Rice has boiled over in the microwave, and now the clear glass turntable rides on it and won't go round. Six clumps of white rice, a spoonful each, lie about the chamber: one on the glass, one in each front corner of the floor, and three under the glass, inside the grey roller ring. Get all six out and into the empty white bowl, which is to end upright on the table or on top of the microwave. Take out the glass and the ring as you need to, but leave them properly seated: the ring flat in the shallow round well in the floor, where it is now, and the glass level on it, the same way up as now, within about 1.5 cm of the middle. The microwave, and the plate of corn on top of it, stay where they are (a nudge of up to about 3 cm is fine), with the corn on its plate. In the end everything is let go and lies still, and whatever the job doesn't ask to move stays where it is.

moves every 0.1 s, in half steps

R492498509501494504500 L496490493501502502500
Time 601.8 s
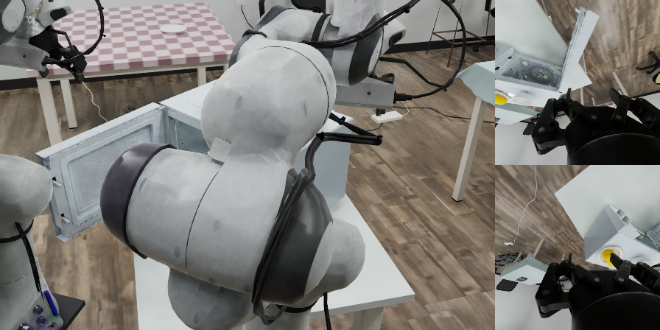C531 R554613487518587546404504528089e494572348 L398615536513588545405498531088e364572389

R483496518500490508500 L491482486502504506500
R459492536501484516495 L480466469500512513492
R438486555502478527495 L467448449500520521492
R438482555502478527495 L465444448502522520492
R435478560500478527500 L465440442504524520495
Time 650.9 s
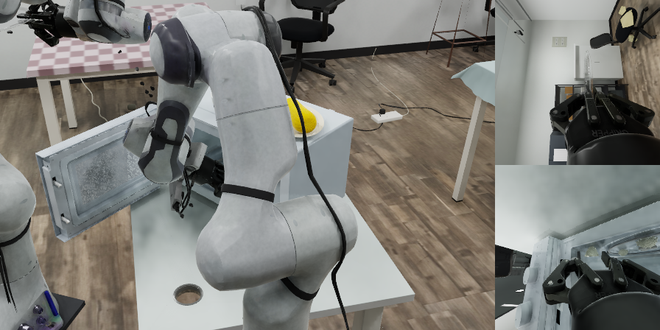C531 R501696539580560512486500599055e489569459 L358593585404501528501600500009e387546462

R499510496
R499510496
R499510496
R497508497499502504460
R496506495499502504460
R496502495499502503460
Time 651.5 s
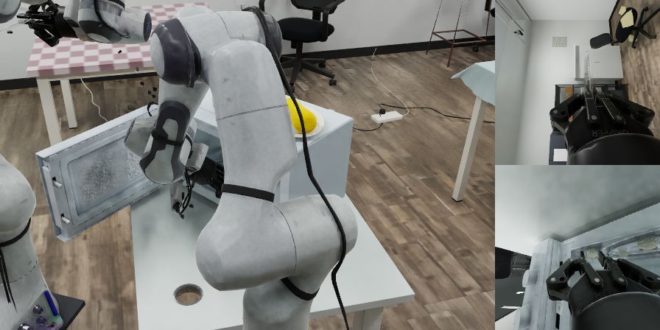C531 R501698539578561511487500599031e489569459 L358593585404501528501600500009e387546462

R496500495498500501462
R499498496498500501477
R499498498498500501481
R499498498500498500481
R500498500500498500481
R500496500
R500496500
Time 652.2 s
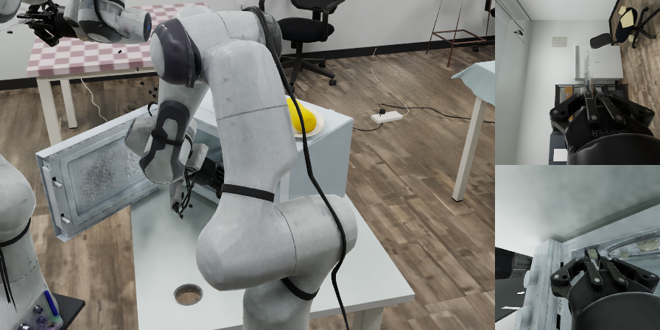C531 R501698539578562510487500599019e489569459 L358593585404501528501600500009e387546462

hold
hold
hold
hold
hold
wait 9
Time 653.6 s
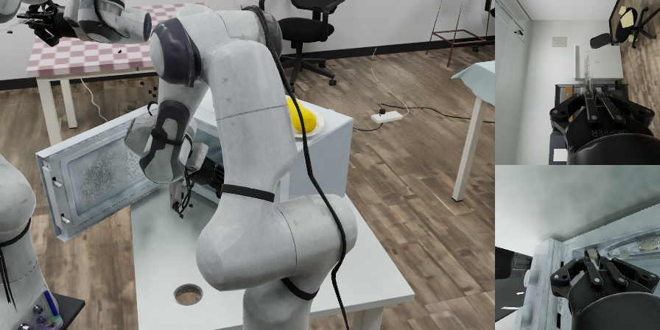C531 R501697538578562511487500599019e489569459 L358592585404501528501600500009e387546462

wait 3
R496494501501500496490
R494486500501500491490
R480462496502498485490
R466438492502494480490
R445410484503486484490
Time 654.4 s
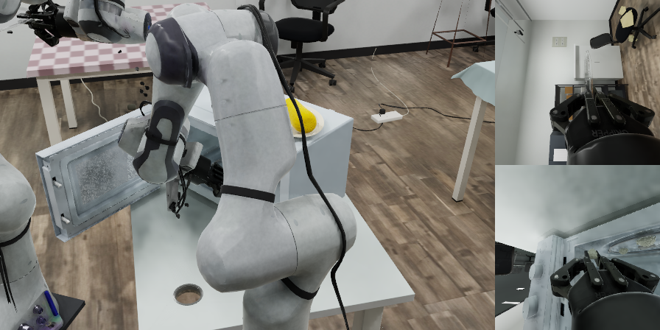C531 R498693537581558512485501599019e487567456 L358592585404501528501600500009e387546462

R430390478503480491490
R421374468501474497490
R424366457499470504490
R426364450496468508490
R430364444497468509490
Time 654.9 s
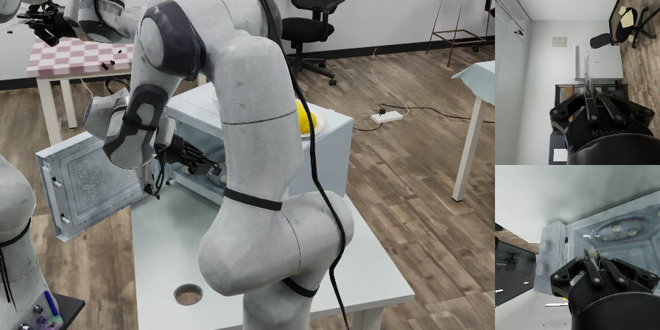C531 R482671532577558527467500594019e490557442 L358592585404501528501600500009e387546462

R446368456493470513490
R459374469490472516490
R489376499488474523490
R512378526485474526490
R536378548482474529490
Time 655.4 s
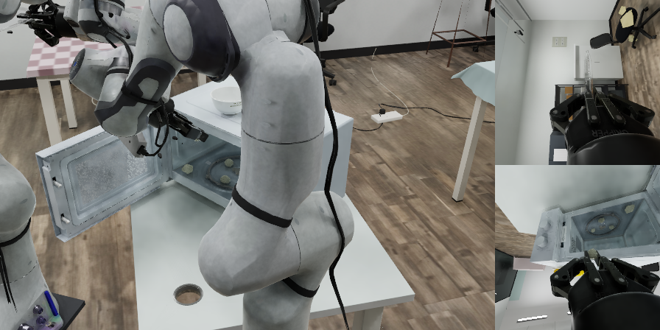C531 R476646531563567538448501585019e501547422 L358592585404501528501600500009e387546462

R550378560480474529490
R554378565480476529490
R549376569480476529490
R539386578481476525490
R533398586483476520490
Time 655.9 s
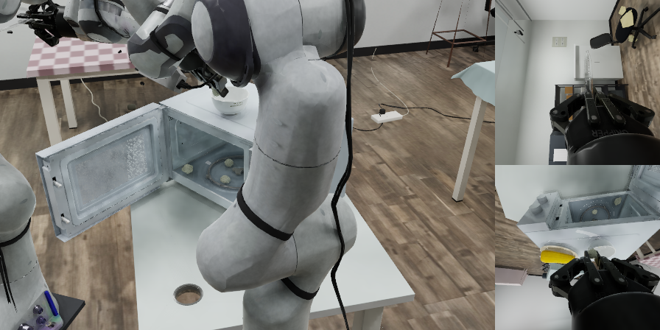C531 R488623542543582538433501574019e511545412 L358593585404501528501600500009e387546462

R523446595489482512490
R518488603495486504490
R505516591498492501490
R498552589499496498490
R497566585501498496490
